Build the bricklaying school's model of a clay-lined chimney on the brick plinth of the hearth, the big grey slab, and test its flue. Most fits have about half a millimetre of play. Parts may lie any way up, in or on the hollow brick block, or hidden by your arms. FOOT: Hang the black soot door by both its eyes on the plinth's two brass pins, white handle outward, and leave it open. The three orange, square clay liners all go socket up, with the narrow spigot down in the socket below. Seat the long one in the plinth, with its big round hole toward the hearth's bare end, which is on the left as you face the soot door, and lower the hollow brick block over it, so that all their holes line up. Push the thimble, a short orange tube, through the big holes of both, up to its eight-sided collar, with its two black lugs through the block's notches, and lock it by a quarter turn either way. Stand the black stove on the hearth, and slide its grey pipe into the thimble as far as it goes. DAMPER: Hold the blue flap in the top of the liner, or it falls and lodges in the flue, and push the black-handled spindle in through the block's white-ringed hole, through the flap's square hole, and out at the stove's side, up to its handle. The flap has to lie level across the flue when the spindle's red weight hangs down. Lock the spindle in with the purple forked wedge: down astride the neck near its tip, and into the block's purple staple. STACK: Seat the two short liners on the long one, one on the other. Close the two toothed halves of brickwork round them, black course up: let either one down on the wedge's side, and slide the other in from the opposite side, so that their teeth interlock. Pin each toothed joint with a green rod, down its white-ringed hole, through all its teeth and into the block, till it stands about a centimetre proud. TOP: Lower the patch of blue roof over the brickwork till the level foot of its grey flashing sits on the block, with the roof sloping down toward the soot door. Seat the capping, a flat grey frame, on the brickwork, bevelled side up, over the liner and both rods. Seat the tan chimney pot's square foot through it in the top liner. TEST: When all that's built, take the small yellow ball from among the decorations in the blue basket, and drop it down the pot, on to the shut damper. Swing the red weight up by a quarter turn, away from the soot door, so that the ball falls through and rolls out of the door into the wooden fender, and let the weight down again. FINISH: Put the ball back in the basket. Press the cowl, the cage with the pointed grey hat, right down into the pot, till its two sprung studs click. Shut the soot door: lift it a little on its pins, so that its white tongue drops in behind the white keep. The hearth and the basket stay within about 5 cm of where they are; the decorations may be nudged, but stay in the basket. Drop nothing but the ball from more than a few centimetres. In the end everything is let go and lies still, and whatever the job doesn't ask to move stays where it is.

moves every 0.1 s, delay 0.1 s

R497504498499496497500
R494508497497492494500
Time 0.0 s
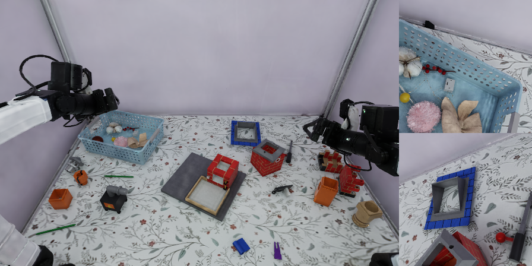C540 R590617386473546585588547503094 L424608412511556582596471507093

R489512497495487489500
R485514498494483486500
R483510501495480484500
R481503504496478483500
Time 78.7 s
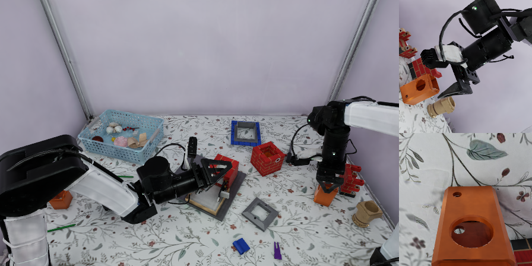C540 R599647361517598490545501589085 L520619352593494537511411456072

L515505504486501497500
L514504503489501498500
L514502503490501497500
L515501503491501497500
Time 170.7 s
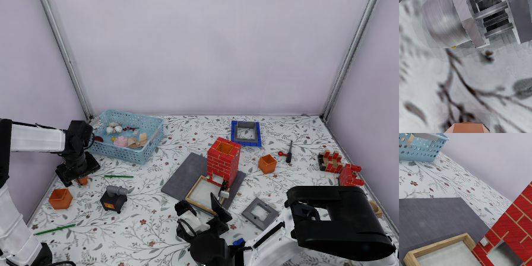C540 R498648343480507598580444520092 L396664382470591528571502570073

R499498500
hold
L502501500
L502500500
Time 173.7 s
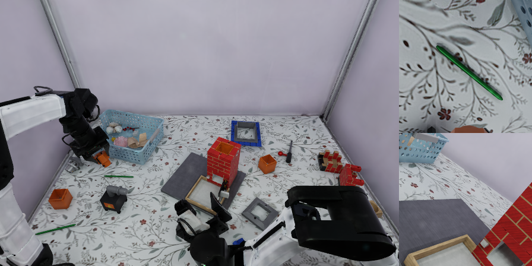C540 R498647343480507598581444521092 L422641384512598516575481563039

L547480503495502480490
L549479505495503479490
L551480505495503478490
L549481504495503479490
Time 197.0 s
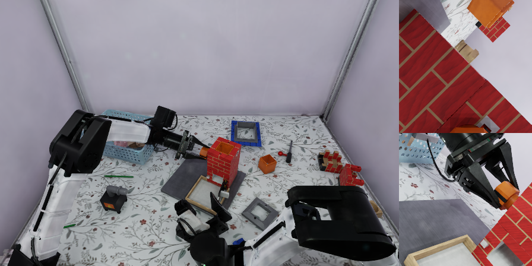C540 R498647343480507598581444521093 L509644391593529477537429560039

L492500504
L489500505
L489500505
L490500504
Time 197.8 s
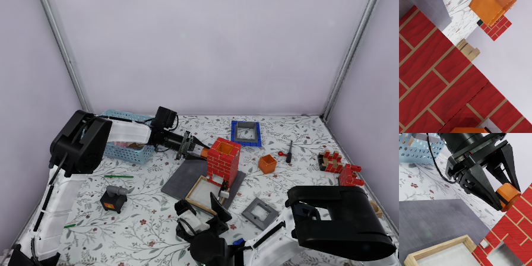C540 R498647343480507598581444521093 L509644391593529477537429560039

hold
L501499499
L502499499
L504499498
L506499497
L508499496
L510499495
L510499495
L511499494500500501490
L512499493
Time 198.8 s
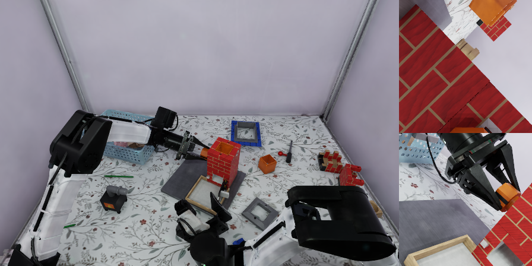C540 R498647343480507598581444521093 L508644391593529477537430561039

L512499493
L512499493
L511499494
L510499495
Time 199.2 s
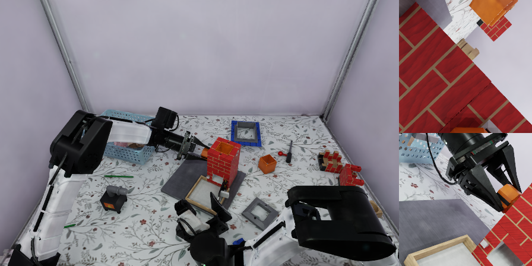C540 R498647343480507598581444521093 L509644391593529477537431562039

L510499495
L510499495
L509499495
L506499497
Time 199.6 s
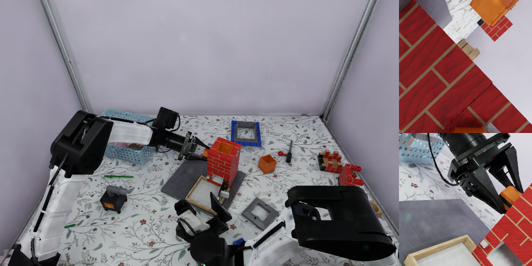C540 R498647343480507598581444521093 L511644390593530477537430561039

L502500499
L502499499
L502499499
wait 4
L502498502503500498490
L503496504506499497490
L503495505508499496490
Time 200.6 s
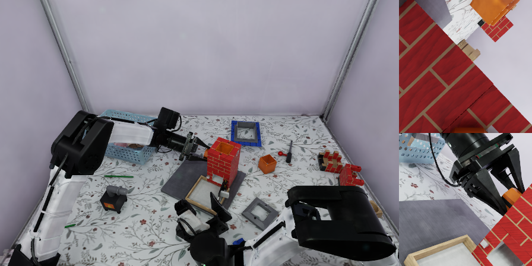C540 R498647343480507598581444521093 L511644390593530478537430561039

L503495506510499495490
L503494505512499494490
L503494505513499493490
L503494505514499492490
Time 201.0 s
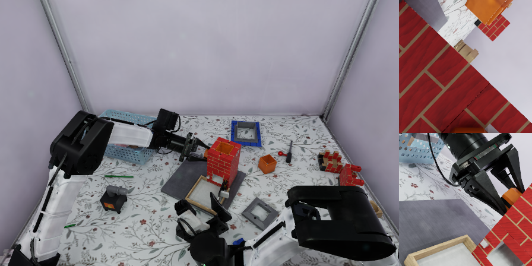C540 R498647343480507598581444521093 L511644390594528480535426558039

L503494505514499492490
L503494505514499492490
L503494505515499492490
L502494504515499492490
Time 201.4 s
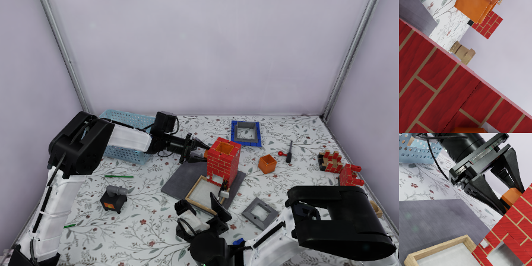C540 R498647343480507598581444521093 L511644390595525483530419551039

L502493504515499492490
L502493504515499493490
L502493504514500493490
L502493504515500492490
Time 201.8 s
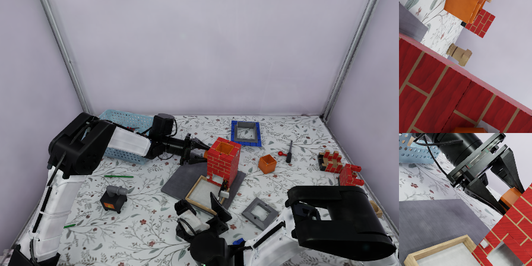C540 R498647343480507598581444521093 L511644390597521486525413543039

L502493504516500492490
L502493504517500491490
L502494503517501491490
L502494503518501490490
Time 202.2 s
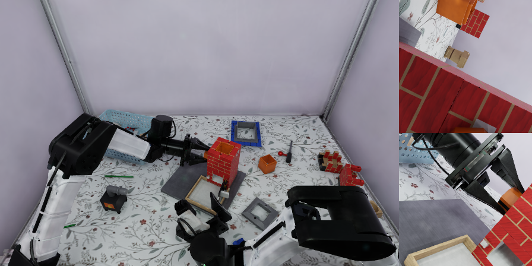C540 R498647343480507598581444521093 L511644390598519488522410537039

L502494503518501490490
L502494504519501490490
L502494504519502490490
L502495503519502489490
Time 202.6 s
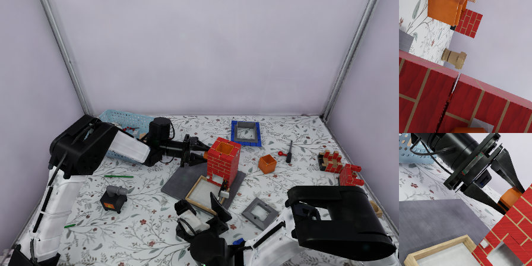C540 R498647343480507598581444521093 L511643389598515490517406529039

L502495503520502489490
L501495503520501489490
L501494503520501489490
L501494502520501490490
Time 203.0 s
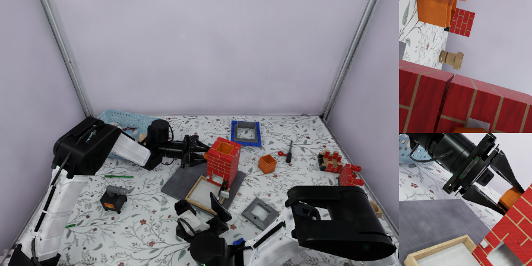C540 R498647343480507598581444521093 L511643389599510491512403520039

L501494502520501490490
L501496502519501490490
L501498502518501491490
L501499502515501492490
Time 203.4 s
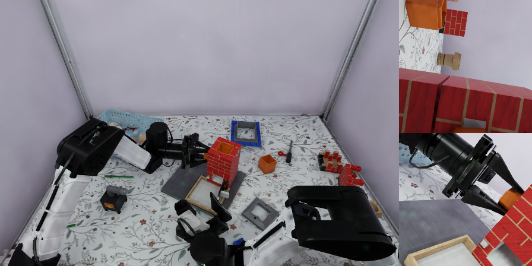C540 R498647343480507598581444521093 L511643389599506492507401511039

L501501502512501494490
L501501502510501495490
L501501502508501496490
L501501502508501497490
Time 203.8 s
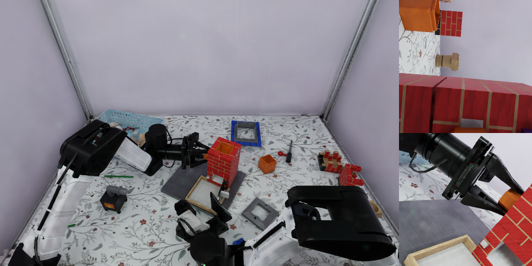C540 R498647343480507598581444521093 L511643389600503492504400506039

L501501502507501497490
L501501502507501497490
L501501502507501497490
L501501502506501498490
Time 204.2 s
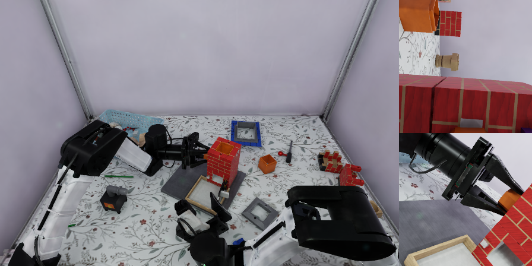C540 R498647343480507598581444521093 L511643389600502492503400504039

L501500502505501498490
hold
hold
hold
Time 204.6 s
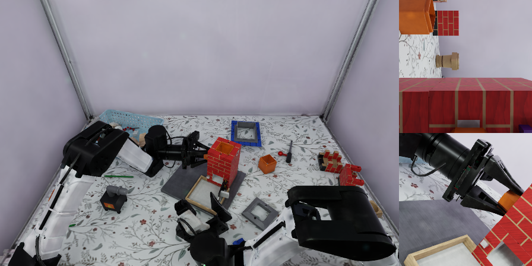C540 R498647343480507598581444521093 L511643389600501491501400499039

hold
hold
L500500501499499501514
L500500501499499501509
